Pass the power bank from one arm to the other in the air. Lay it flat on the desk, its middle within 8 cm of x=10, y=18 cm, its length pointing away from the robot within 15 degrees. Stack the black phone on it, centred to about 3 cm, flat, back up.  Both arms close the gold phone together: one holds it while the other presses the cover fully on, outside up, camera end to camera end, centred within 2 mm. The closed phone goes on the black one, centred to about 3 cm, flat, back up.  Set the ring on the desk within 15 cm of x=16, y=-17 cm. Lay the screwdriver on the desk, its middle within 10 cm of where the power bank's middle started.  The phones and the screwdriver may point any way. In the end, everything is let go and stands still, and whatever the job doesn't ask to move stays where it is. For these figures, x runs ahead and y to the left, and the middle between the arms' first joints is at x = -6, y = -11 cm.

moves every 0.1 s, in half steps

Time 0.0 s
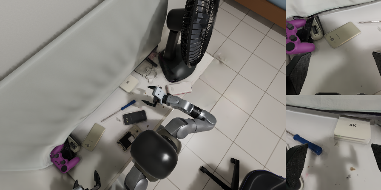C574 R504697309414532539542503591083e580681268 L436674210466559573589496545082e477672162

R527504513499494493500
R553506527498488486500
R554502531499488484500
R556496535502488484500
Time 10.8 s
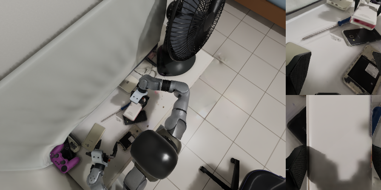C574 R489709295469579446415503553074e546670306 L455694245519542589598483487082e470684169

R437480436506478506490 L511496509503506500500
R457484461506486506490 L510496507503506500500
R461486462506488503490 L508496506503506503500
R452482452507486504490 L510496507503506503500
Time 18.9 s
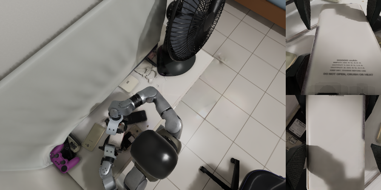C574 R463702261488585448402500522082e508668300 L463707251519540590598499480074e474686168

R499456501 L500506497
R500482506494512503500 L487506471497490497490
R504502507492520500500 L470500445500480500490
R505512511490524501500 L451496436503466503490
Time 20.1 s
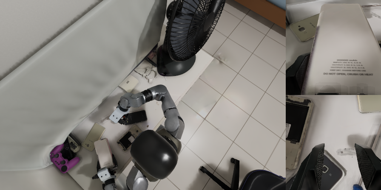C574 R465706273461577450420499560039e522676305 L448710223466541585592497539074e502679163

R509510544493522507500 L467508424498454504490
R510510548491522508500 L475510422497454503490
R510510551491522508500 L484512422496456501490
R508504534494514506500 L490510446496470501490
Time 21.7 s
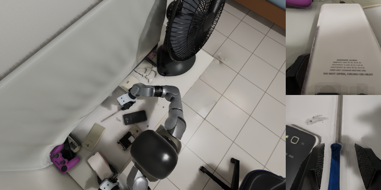C574 R468711294439568460444498583039e538681305 L444719207439541568574498567074e513683168

R508500506 L502508493
R507500502 L502504493
R506502500 L502502493
R507502499 L502502493
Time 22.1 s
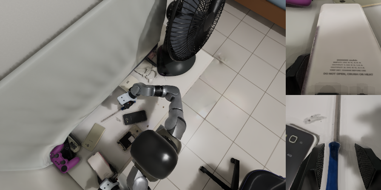C574 R468711295439568460444498583039e538681305 L444720207439541568574498567074e513683168

R507502499 L502502493
R504500499 L500502494
L500502494
hold
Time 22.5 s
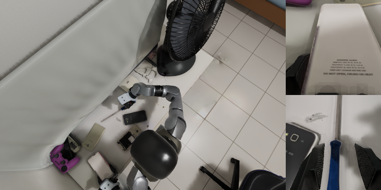C574 R469712295439569460444499583039e539681305 L444720207439541568574498567074e513683168

hold
hold
hold
R503518497500502500500 L500506500
R504536493501504501500 L500512500
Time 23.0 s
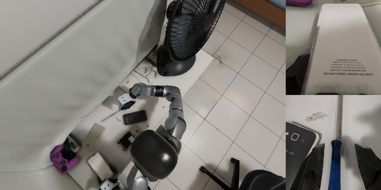C574 R470713294439568460444499583039e539682304 L444720206439541568574499567074e513683168

R503546494 L500510500
R499546493 L503510500
R497532497 L504510499500500497514
R500518500 L503510500500500497509
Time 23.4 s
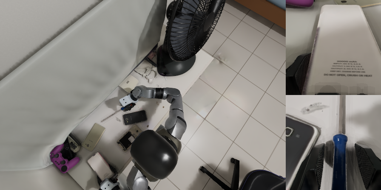C574 R470719294438568461445498584039e540685303 L444720206438539568574500568078e513684169

R501508499 L503510500499500496507
R500508497 L504512499497500494500
R502508496 L503510497
R500508497 L504508499
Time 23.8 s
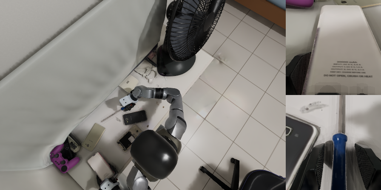C574 R470719294438568461445498583039e540685303 L444720206438539568574500568081e513684169

R500504497499500499462 L504508499
R501502499499500499462 L503508497
R501502501499500499477 L503508497
R500502500499500499484 L503506497
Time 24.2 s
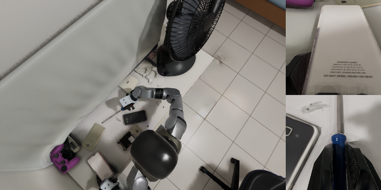C574 R470720293438568460445498583017e540685303 L444720206438539568574500568081e513684169

R500502500500500500484 L501506499
R500502500500500500484 L501506499
L503476497
L501444499
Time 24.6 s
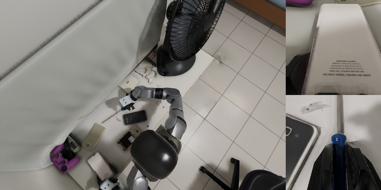C574 R470720293438568460445498583017e540685303 L445719206439542567574499567082e513683168

L500448500
L491450508504500507500
L493462504504500507500
L496466528506514506500
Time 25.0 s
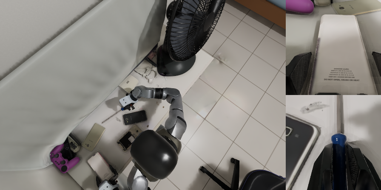C574 R470720293438568460444498583017e540685303 L445713207440543568575498567082e513678166

L500468555508530509500
L504472574510540510500
L509474577511542509500
L512478577510542507500
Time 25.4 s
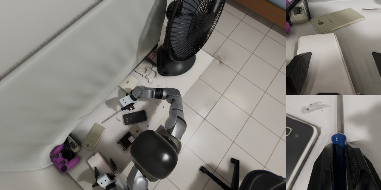C574 R469720293438568460444498583017e540685303 L445709218456537582588498547082e506680164

L514478575508542506500
L510484548507526504500
L510484543506524503500
L510482543507524502500
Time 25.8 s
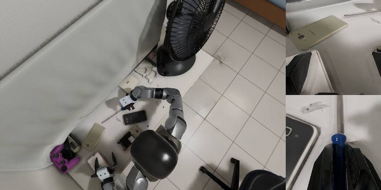C574 R469720293438568460444498583017e540685303 L447708228472535589595499530082e498682163

L510482548506526503500
L508486531504516502500
L508486526504514502500
L506484524506514503500
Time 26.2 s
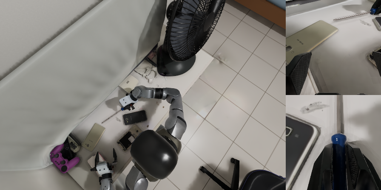C574 R469720293438568460444498583017e540685303 L449707233483535592598498519082e492683163

L506484527506514503500
L505486523504512502500
L504486518504510502500
L502486517506508503500
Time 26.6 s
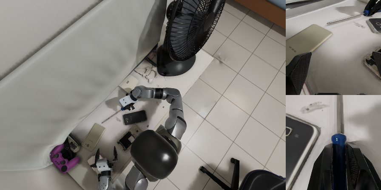C574 R469720293438568460444498583017e540685303 L450707236489535593599498512082e488684163

L502486517506508503500
L502486517506508503500
L501486516504508504500
L500488511504504502500
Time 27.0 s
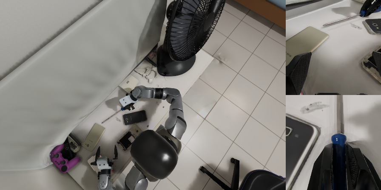C574 R469720293438568460444498583017e540685303 L451707238493536593600497508082e486684164

L498488507
L497488506
L497486506506502506500
L497486506506502506500
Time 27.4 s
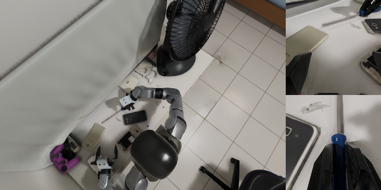C574 R469720293438568460444498583017e540685303 L451707238494536593600497508082e486684164

L497486506506502506500
L496490504
L497494503
L499496501
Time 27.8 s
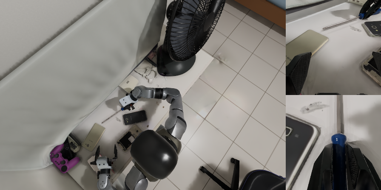C574 R469720293438568460444498583017e540685303 L450705239494534594600498507082e485684164

hold
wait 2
R498476504 L508506514499516501500
R494450506 L516512526497532503500
R494442506 L526520533494542506500
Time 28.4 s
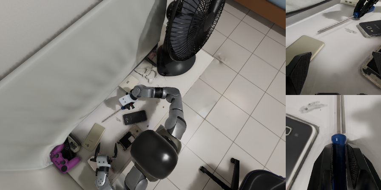C574 R470717295439570461445499584017e540683303 L452705242505533594600501495082e480685166

R490444501 L533526532493542504500
R518464516498502504490 L537524533491540503500
R544474532500504506490 L537522531491538503500
R546478531501504507490 L532518522491530503500
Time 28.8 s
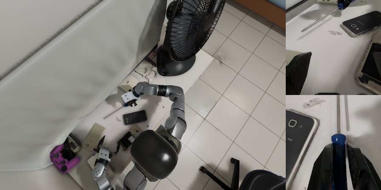C574 R475714299440571463448501586017e544680304 L457707249526536589595505470082e471687170

R542474529500502511490 L529518519490526501500
R547474532500502511490 L531516521491526503500
R558476541501504510490 L532514525491528503500
R532474528501502510490 L522514515493518501500
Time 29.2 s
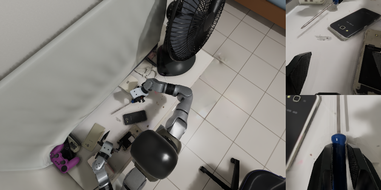C574 R486714304438570465451501587017e554677302 L462709253540540583589506455082e466689175

R530472526503504511490 L520514512493516501500
R543476531501506510490 L522512515494518503500
R560480540503508509490 L525508520494522506500
R529472530503504511490 L518508513496514501500
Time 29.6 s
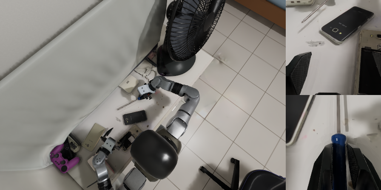C574 R496715309436569467456502590017e561673299 L466710256548543577583506445082e462690179

R530472529504506513490 L518508513496512501500
R544476532504508510490 L522508518494516503500
R564480538504510507490 L526506522494520506500
R532472531505506511490 L518508513496514504500
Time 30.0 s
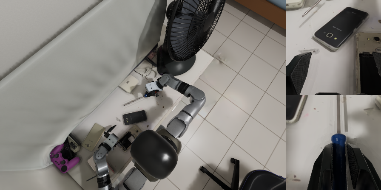C574 R507715314434569471462502592017e567670296 L470710259554545571577507437082e459691184

R532472531505508511490 L518508513497514503500
R545476529505510509490 L524506519496516504500
R564482536506514506490 L529504525496520504500
R533476529505508509490 L519508515496514504500
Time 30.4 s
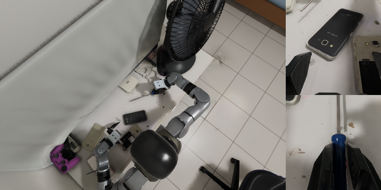C574 R517715318431569476469502595017e571668292 L474710263560547564570508429082e456692189

R535474528507510510490 L519508515496514504500
R552482525504514507490 L522506518497516506500
R567486530504518504490 L529504525497522506500
R538480525507510507490 L518506516496514504500
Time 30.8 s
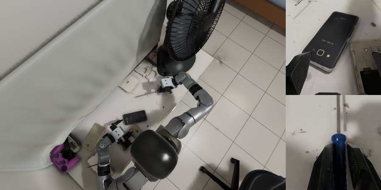C574 R528714321429568483477501597017e574668288 L478711266566550557562508422082e454693195

R542484521506514506490 L518506516496514504500
R556488516504518504490 L524504519496516507500
R569488520504522504490 L530502526497520508500
R572488517506524503490 L535506528496524510500
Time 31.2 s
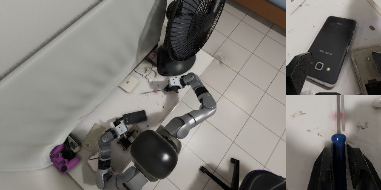C574 R538714322427568491489501599017e577668284 L483711269570552549552509415082e453694202

R567488516506524503490 L537506528496526510500
R552488511506520503490 L528506523497520508500
R538494511506516503490 L528506523497520508500
R530500508506512503490 L529504525498520510500
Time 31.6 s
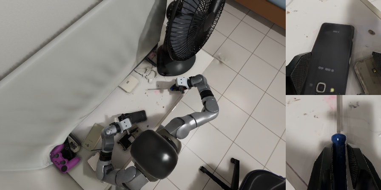C574 R548714323427568501501499600017e579669280 L489712274574556538540509409082e452694211

R527504505504510502490 L530502526500520508500
R517502503503506500490 L515504516498512507500
R508504503 L514502514500510506500
R504508502 L514498514501510507500
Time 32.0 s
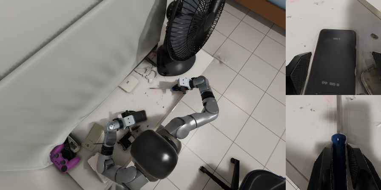C574 R550716324427568505505498600017e580670279 L492713276575559531532509406082e452693217

R503510500 L517496517503512506500
R504508499e497496506 L514496514503510506500
R503506500e498494507 L510498513503508506500
R501504501 L510496513503508506500
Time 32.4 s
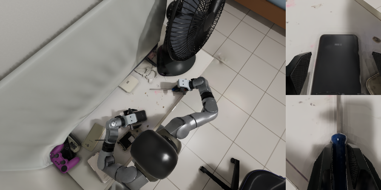C574 R551719323427568504504499600017e579671280 L495713278575560527527509404082e453693221

R501502504 L511496514501508504500
R501502504 L511496514501508504500
L507496510501506504500
L503494509504504504500
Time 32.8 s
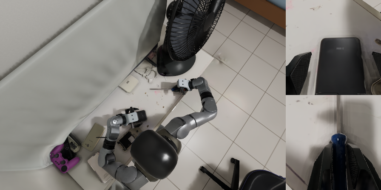C574 R550720324427568505505498600017e579672280 L496713279576561524524509403082e454692223

R503498500 L501494507
R501496501 L501494507
R501496501 L500494506
R501496501 L500494506
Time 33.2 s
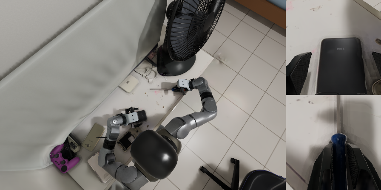C574 R551720323427568505505498600017e579672280 L496713279575561524523510403082e454692224

R500496503 L501494504
R499496501 L500496503
hold
hold
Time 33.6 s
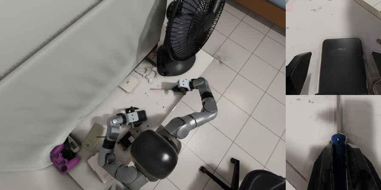C574 R551719323427568505505498600017e579672280 L496712280575562524522511403082e454692224

hold
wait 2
R500500500500500500522 L501516499500502500500
R500500500500500500522 L504530496499504499500
R500500500500500500517 L504536496
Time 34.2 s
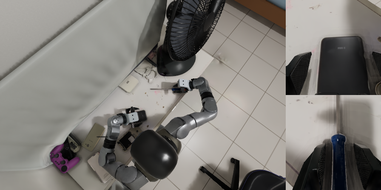C574 R551719324427568505505498600036e579671280 L496715279575561523521511403082e454693224

L501532499
R500480500 L500520503
R500458500 L500512503
R499456501 L498508507494498500500
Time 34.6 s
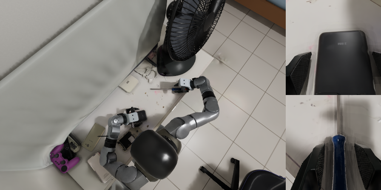C574 R552715323428569505505498600037e580668280 L496718280575562523521511403082e455694224

R494462503 L500508511490498498500
R480464502500500511540 L500510508482498495500
R470464498501500516540 L499512501478498494500
R470472498501502516530 L499510499482498495500
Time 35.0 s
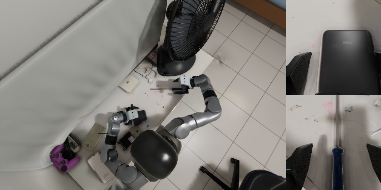C574 R548709323424565505504498600074e580665279 L496720282576562518522502403082e456693228

R476478498500502514511 L500506497489500497500
R480480499500502511500 L500504497e491488503
R484482498500502511500e501488499 L500504497e490488501
R486484497501502510500 L503504494
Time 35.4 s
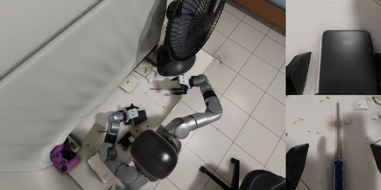C574 R545706323420560505504498600081e581664278 L496720282577562516522499402082e456691229

R487488498500502508500 L502504496
R489490497500502508500 L500504497
R492490500500502506500 L499504499
R493490501500502506500 L499504499
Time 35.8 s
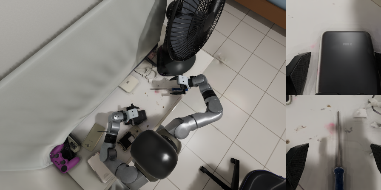C574 R542704323417556505504498600081e581663278 L497720282577561517522499402082e456691229

R494492500500502506500 L499504499
R497494500 L499504499
R500496500 L499504499499498501479
L499502499499498501479
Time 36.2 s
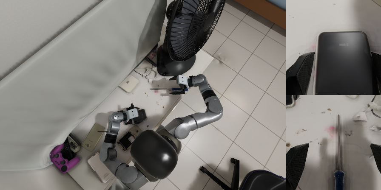C574 R541703322416555504504498600081e581663278 L497720282577561517522499403072e456691229

L497502497499500501489
L497502497499500501490
L497502497499500501490
hold
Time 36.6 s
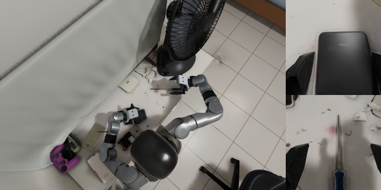C574 R541703322416554505504498600081e581663278 L497720282577561517522499403072e455691229

hold
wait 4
R471504489498500504500 L500480500
R443508480498498507500 L500458500
R437510477497496508500 L501452501
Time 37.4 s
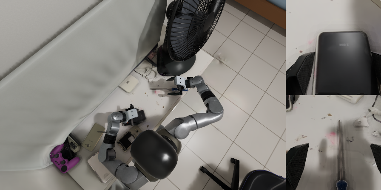C574 R536703321415552505505498600081e581663278 L495718281575564515523495403072e454690228

R436514473496494507500 L508452509507502496490
R430514470496494507500 L508458512507502496490
R425514464496492507500 L505462511507500496490
R423516460497490506500 L485464495510492496490
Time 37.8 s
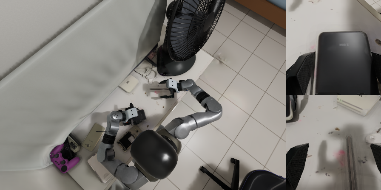C574 R524705317412547503503500600081e580664279 L495714280576564515524494403072e453688228

R425518458497490506500 L464466479510482496490
R425518456497490503500 L451468472509476497490
R428518453496488501500 L454464469511474497490
R429518449496486501500 L450464468511474497490
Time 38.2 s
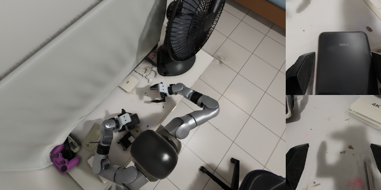C574 R511707311410544498498501600081e578665283 L485712273572564526539493408072e449687216

R431518447496486501500 L447464468511472497490
R439518445496486498500 L446464469513472499490
R445520442496486496500 L444464467513472499490
R448518442494486494500 L444464467514472500490
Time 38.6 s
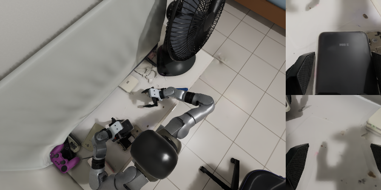C574 R499709303410543491491503600081e574668288 L474710264566564539556493417072e448685201

R449518441496484493500 L444464467514472500490
R454520437496482490500 L441464467513472502490
R458520435497482491500 L440466469514472503490
R461518433497482489500 L440466466514472503490
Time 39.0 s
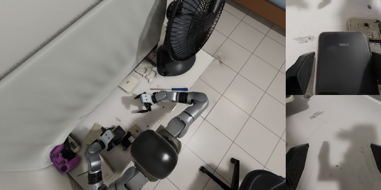C574 R489710294412544483483504598081e569672293 L464708255558564551571492430072e450681188

R462518428497480489500 L437466463514470503490
R465516428499480487500 L437466466515470505490
R471518429499478484500 L436468464514470506490
R475516427500476483500 L436468462514470509490
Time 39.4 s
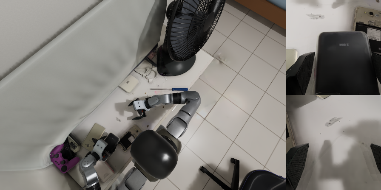C574 R481711284417549473472506596081e562678297 L455707245548564561583492444072e456675177

R478514427500476483500 L435468460514470509490
R485514426502476482500 L436468459515468510490
R488514426505476482500 L436470453514468512490
R490512429505476482500 L440472449511470512490
